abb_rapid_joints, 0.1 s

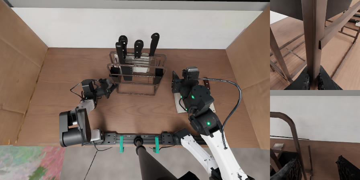R joints 25 45 58 -25 17 3, 289 -177 389, 97 12 -21, 12 -99 2, 43. L joints 9 87 29 23 64 31, 334 156 141, 52 -81 -26, -84 -54 0, 11. Camera -8 39 895, 38 -1 -93, 0 -100 1
T_ROB_R: MoveAbsJ [25.4,45.3,57.8,-24.9,16.8,3.1], vmax, fine, tool0;
T_ROB_R: g_MoveTo 43.2;
T_ROB_L: MoveAbsJ [9.1,87.2,29.3,23.5,63.8,30.8], vmax, fine, tool0;
T_ROB_L: g_MoveTo 10.9;

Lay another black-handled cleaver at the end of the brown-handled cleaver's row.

T_ROB_R: MoveAbsJ [42.1,47.7,57.9,-11.0,40.2,1.0], vmax, fine, tool0;
T_ROB_R: g_MoveTo 44.2;
T_ROB_L: MoveAbsJ [9.2,87.7,29.2,23.2,64.1,30.8], vmax, fine, tool0;
T_ROB_L: g_MoveTo 0.0;
